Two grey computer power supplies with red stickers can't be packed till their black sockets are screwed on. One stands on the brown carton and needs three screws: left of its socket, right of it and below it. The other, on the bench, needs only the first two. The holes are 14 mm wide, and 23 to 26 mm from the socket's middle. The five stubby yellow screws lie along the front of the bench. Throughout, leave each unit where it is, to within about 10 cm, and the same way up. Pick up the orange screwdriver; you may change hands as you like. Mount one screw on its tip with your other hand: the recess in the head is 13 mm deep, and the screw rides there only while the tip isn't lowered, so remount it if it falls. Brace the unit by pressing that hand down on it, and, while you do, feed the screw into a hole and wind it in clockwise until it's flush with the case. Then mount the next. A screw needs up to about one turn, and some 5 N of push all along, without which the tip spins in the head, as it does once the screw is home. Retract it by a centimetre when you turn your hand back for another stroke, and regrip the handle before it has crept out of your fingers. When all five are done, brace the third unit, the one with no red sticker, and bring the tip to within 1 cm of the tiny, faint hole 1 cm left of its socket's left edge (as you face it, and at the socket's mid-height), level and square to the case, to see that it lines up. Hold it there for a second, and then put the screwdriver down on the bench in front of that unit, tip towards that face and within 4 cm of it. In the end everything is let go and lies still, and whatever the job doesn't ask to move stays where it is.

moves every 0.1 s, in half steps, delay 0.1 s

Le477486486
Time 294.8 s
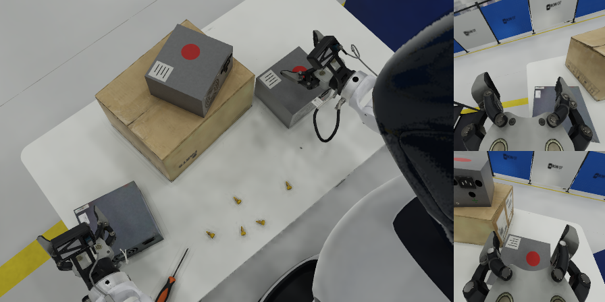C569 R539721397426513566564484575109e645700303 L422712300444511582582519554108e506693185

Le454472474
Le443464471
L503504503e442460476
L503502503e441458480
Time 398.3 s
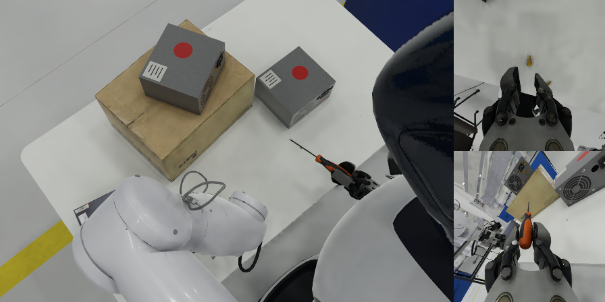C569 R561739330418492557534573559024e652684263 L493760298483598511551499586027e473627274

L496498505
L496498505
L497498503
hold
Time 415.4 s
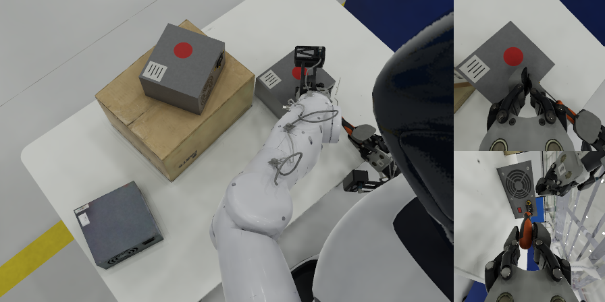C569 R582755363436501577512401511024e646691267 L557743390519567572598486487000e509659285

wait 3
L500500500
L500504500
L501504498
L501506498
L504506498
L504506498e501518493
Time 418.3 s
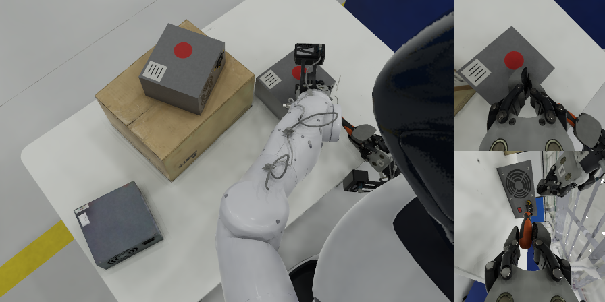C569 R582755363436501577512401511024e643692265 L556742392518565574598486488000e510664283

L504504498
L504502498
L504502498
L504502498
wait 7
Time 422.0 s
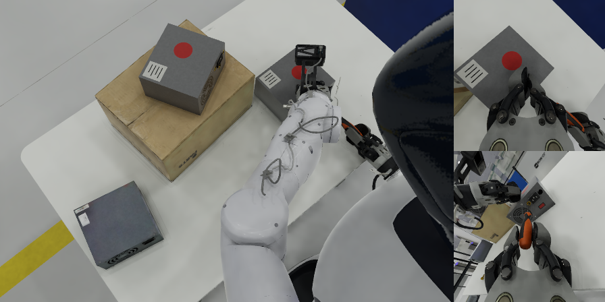C569 R577752362436499577548577541024e644694270 L557743392519564574598486487000e512668281

R497500503441500574490e539496540 L495510493
R496500502464498543490e534496534 L495510493
R494500498487496515490e519496518 L495510493
R494500498 L495510493
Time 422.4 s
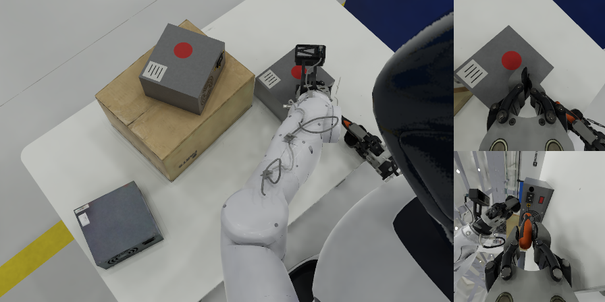C569 R578751364437498578514598514024e648694274 L557743392519564574598486487000e512668281

R496500499 L495510493
R496498499 L495510493
R496498499 L497510495
R496498499 L495510493
L495510493
L495510493
L495510493
L497510495
L495510493
L495510493
R501500496 L495510493
R505500494500496500490 L495510493
R508500491 L495510493
R512500489500496500490 L495510493
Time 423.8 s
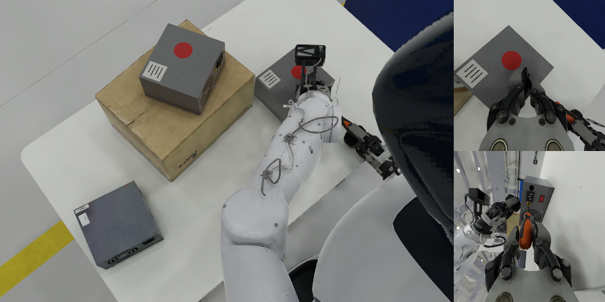C569 R578751363436498577513598513024e648694275 L557743392519564574598486487000e512668281

R508502491518498478490 L495510493
R504502495537500455490 L495510493
R506502499551502441490 L497510495
R507500504559504432490 L497510495
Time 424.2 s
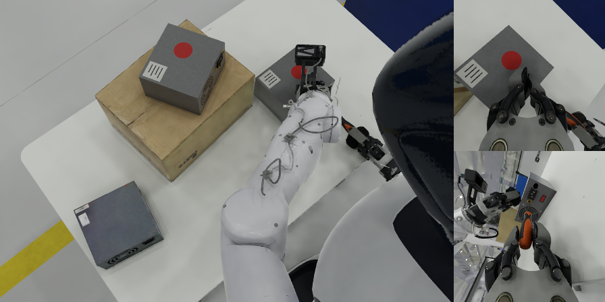C569 R578752361433499574534589532024e647693272 L557743392519564574598486487000e512668281

R507500504564504426490e493498489 L495510493
R506498502567502426490e508496499 L495510493
R506496499563500427490 L497510495
R503496500562502429490 L495510493
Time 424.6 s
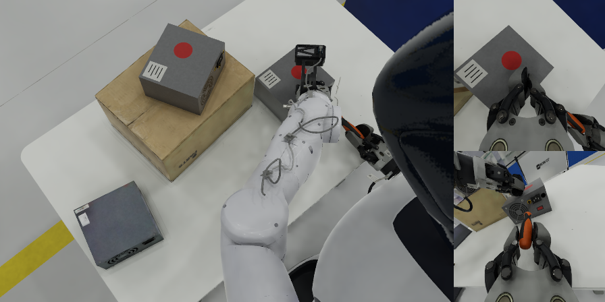C569 R578754362434500575570535562024e644694270 L557743392519564574598486487000e512668281

R504496498562500429490 L495510493
R503498497560500431490 L495510493
R503498497562500429490 L495510493
R503498497562500429490e518492507 L495510493
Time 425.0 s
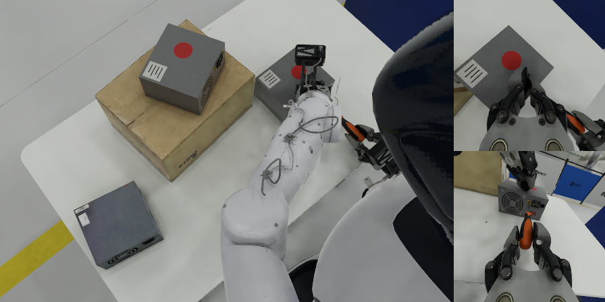C569 R579755363434501575570465562024e646693269 L557743392519564574598486487000e512668281

R501498498562500429490e521492509 L495510493
R500500497560498431490 L495510493
R501500496562498429490 L495510493
R501500496560500428490 L495510493
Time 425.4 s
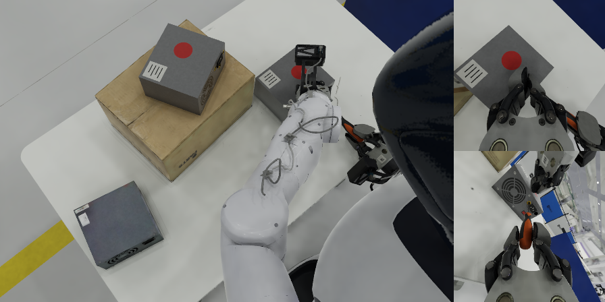C569 R580755364435501576534411531024e648692270 L557743392519564574598486487000e512668281

R499500502533502460490 L495510493
R495500506506502492490 L495510493
R495500506 L495510493
R495502509 L495510493
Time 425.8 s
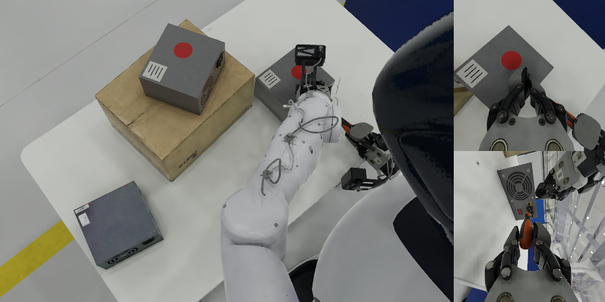C569 R580755365435502576512401512024e646692269 L557743392519564574598486487000e512668281

R495502509 L495510493
R498502506482500522490 L495510493
R497500503463500545490 L497510495
R496500502450498560490 L497510495
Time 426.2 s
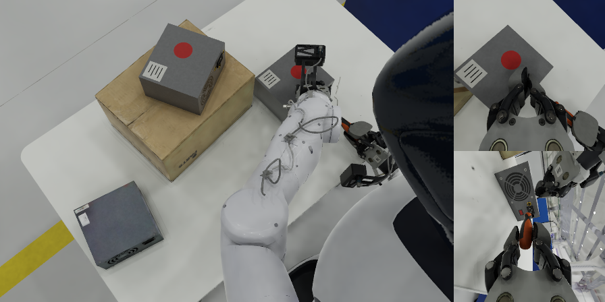C569 R579755365435502576523405522024e647693270 L557743392519564574598486487000e512668281

R496500502441498568490 L498510493
R497498503438498571490 L498510493
R497498503440500572490 L498510493
R499498502440500572490 L498510493
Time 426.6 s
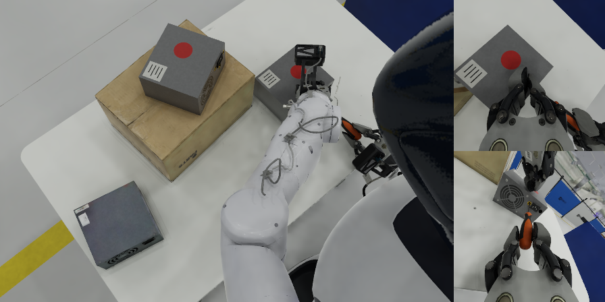C569 R578755365434502575563446556024e648693272 L557743392519564574598486487000e512668281

R499498502440500572490 L498510493
R499498502440500572490 L498510493
R499500502440500572490 L498510493
R500500503439500574490e498504509 L498510493
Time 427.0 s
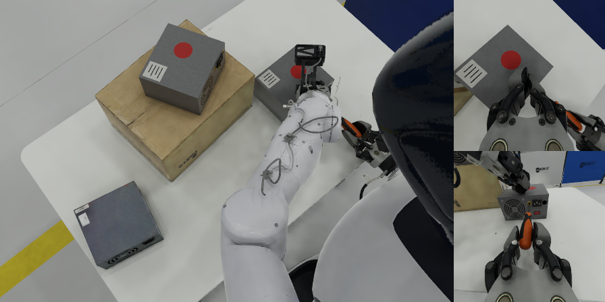C569 R577754364433500575574515566024e647694273 L557743392519564574598486487000e512668281

R500500503437500573490e499504507 L498510493
R499500502440500569490 L498510493
R499500502440500569490 L498510493
R499502502438500571490 L498510493
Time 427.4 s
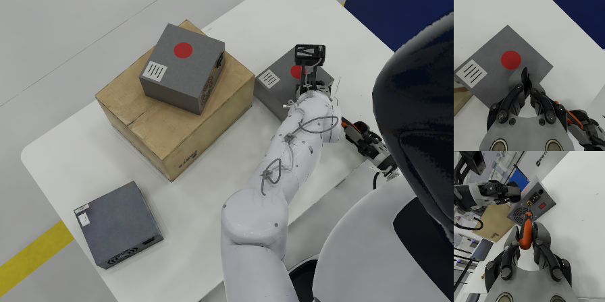C569 R576752364434499575547577543024e647694274 L557743392519564574598486487000e512668281

R499502504438500571490 L498510493
R497502503465500542490e526496532 L498510493
R499502502488500514490e515498520 L498510493
L498510493
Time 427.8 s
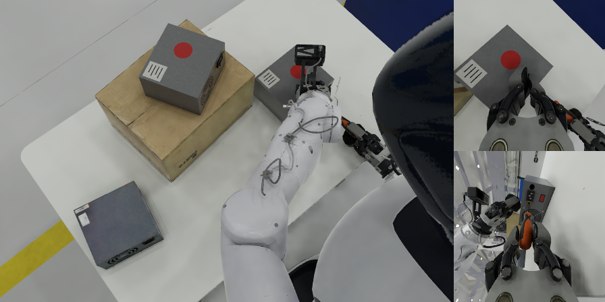C569 R577751364435498576513598514024e650694278 L557743392519564574598486487000e512668281

L498510493
L498510493
L498510493
L498510493
L498510493
L498510493
L498510493
L498510493
L498510493
L498510493
R507500495 L498510493
R512500489 L498510493
R521500478 L498500493
R528502469 L499490494
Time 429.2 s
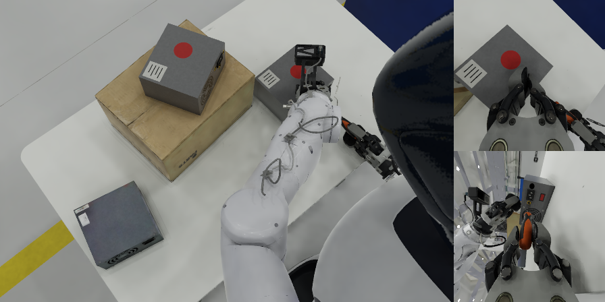C569 R577751363435498576513598514024e651693278 L557743392519564574598486487000e511668281

R521502481517500480490 L504476480494498501500
R511504493533500460490 L508462468493496502500
R510502503538504454490 L511466452493496502500
R509502502538504454490 L509478440492496501500
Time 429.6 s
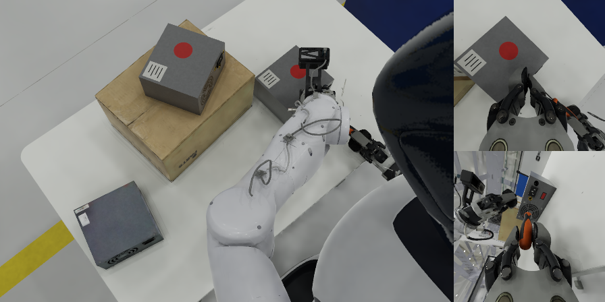C569 R579752359433498574531590530024e650692273 L559740386516569571599487490000e505666281

R509498502537504458490e496498492 L506488437490496500500
R509500502519504480490e509496505 L490492443492496501528e457508480
L476496441490496502528e455508476
R503504497 L467502439489492501521
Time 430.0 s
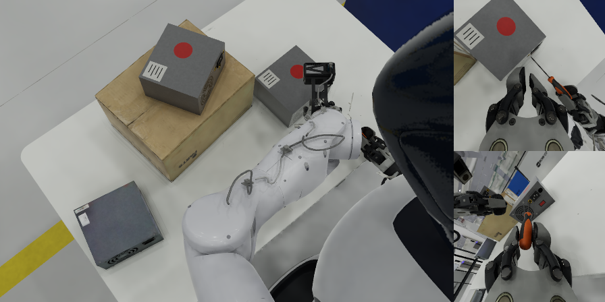C569 R579752360434498575550574546024e648692272 L558739372513575565599487494015e497666278

R504504498 L481496466496496499505
R507504498 L479496469496496499500
R506502499e514496509 L465502455493494502500
Re517496511 L457504446490494502500
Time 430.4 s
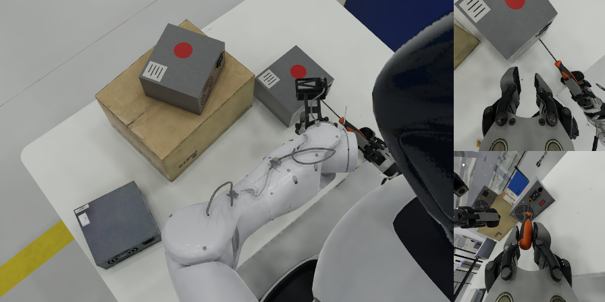C569 R580752360434498575550574546024e648692272 L554741362511579561599487499027e490667274

R498502496 L470500464494496501500
L468500466496496502500
L463502454493496502500
L457506446490494502500
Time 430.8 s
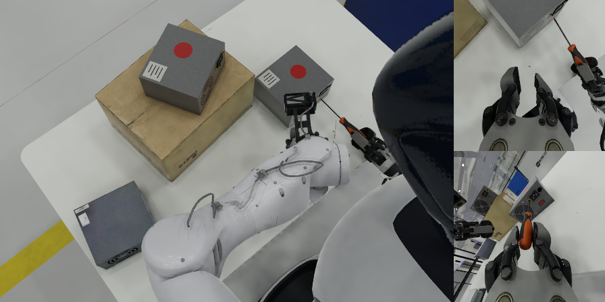C569 R580753359434498575550574545024e650692273 L547743352509583556599488502027e483666270

L468500466494496501500
Re514496512 L468500466494496501500
Re514496512 L462502455493494502500
L455506445492494504500
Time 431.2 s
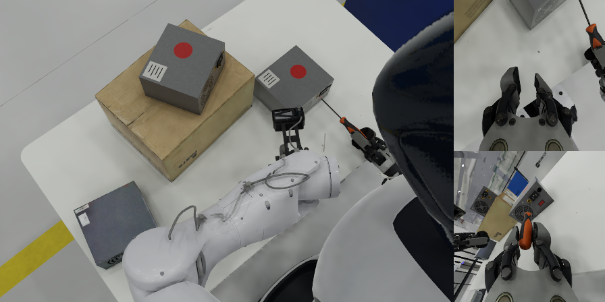C569 R580753360434498575550574545024e651692274 L541745342506586550599489506027e477666265

L470502464496496502500
L468502466494496501500
L463504454492494501500
L454506446490492502500e468432510
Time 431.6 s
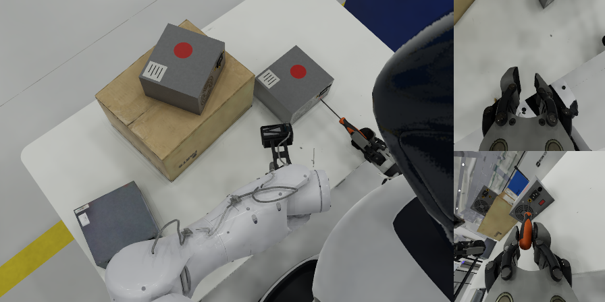C569 R580753359434498575550574546024e651692274 L535747332505590544599490510027e471664261

L467500468496494505500e481428526
L457496470498498509500e481442513
Re511496509 L458500457495498506500
Re511496509 L455504447492496504500
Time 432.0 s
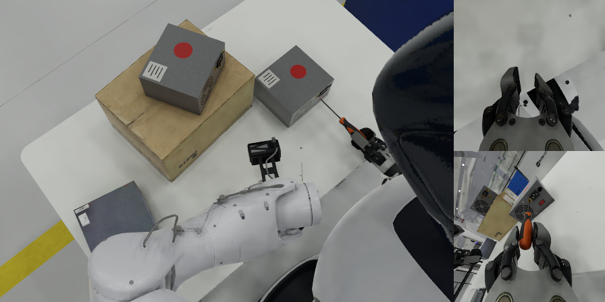C569 R580753359434498575550574545024e652692275 L528749321502592538599492515027e466654261

L469500469
L469500469496496502500
L465504455493494502500
L460506451490494502500e481474482
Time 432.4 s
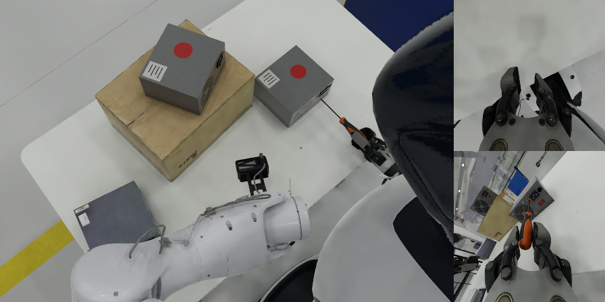C569 R580753359434498575550574545024e652691276 L521751311500595532598494518027e462651257

L470502470495498503500
L476506482497498503500
L481514482496496502500
L483516483494496501500e501486506
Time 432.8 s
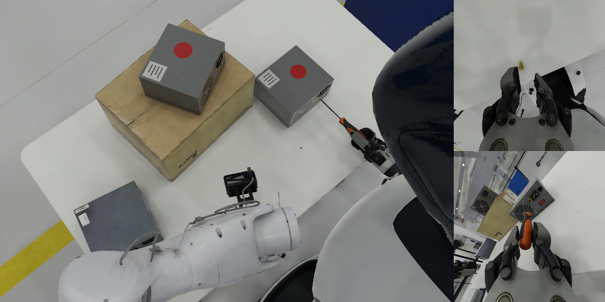C569 R580753359434498575550574546024e653691276 L516753303498597526598497521027e460648255

L486516488e504482514
L484508500500500503500
L490504500
Re509498508 L496504505
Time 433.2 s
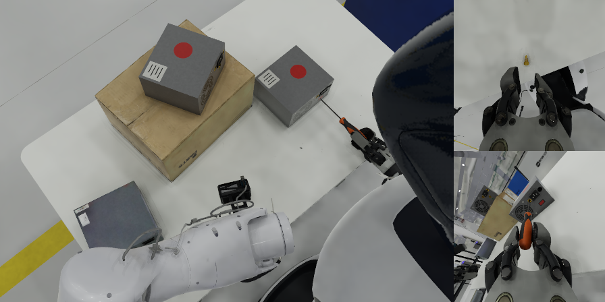C569 R580753359434498575550574546024e653691276 L513757299497598522597498523027e460646256

Re509498508 L499508507500500500500e511488522
L498512509e515486528
L494510513500502503500
L495508509
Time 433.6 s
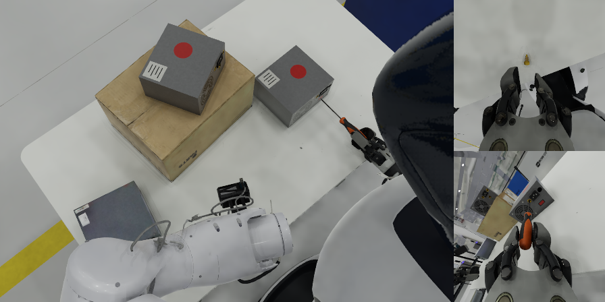C569 R580753359434498575550574546024e653691277 L513760298497598520597498524027e462645259

L500502510
L504498508e507494511
L502498510e507494511
L500496513
